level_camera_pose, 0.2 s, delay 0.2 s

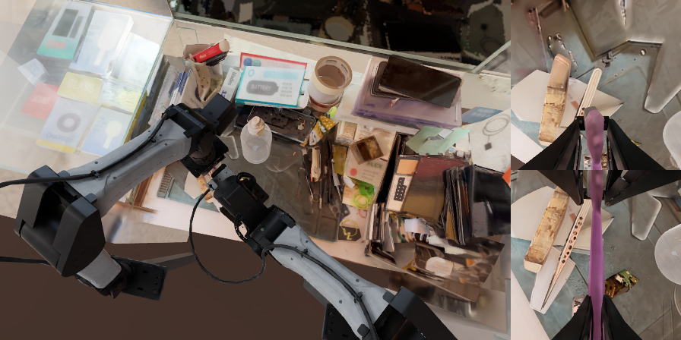R -50 703 123, -31 82 48, 71 -14 69, 10. L -121 708 196, -1 100 -1, 72 1 69, 24. Camera 776, 0 97 25, 100 0 0
R488676281469582548571486569010 L470677299499600499572501569024

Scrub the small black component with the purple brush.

R493677276470583548571486569000 L470677298499600499573501569018
